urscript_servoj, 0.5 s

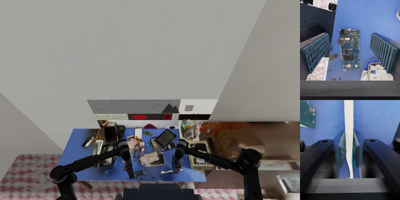R joints -18 63 -92 74 83 149, 326 -151 20, 0 0 -100, -99 -13 0, 11. L joints 7 50 -108 96 -87 8, 294 194 78, 0 0 -100, 97 24 0, 61. Camera -53 25 1278, 69 2 -72, 1 -100 -2
servoj([-0.3073, 1.1036, -1.6068, 1.2918, 1.4527, 2.5973]) # right
rq_move(221) # right
servoj([0.1201, 0.8673, -1.8777, 1.6831, -1.5256, 0.1483]) # left
rq_move(69) # left

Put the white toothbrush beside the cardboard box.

servoj([-0.2605, 1.0990, -1.6260, 1.3316, 1.4728, 2.6076]) # right
rq_move(235) # right
rq_move(63) # left
